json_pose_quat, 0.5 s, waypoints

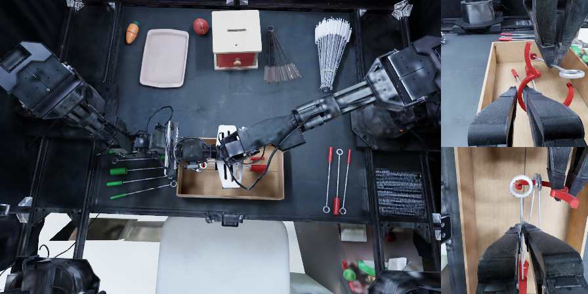R -180 34 114, -3 28 -96, 100 8 -1, 0. L -139 75 95, 0 -100 -9, -100 0 1, 5. Camera -312 20 831, 25 2 -97, 4 -100 -1
{"right": {"position": [-0.180, 0.034, 0.114], "rotation": [0.107, -0.672, -0.727, -0.091], "gripper": 0.000}, "left": {"position": [-0.139, 0.075, 0.095], "rotation": [0.480, 0.523, -0.521, 0.475], "gripper": 0.005}}

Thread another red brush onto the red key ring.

{"right": {"position": [-0.182, 0.029, 0.120], "rotation": [0.087, -0.672, -0.732, -0.078]}, "left": {"position": [-0.139, 0.075, 0.094], "rotation": [0.478, 0.525, -0.522, 0.473], "gripper": 0.000}}
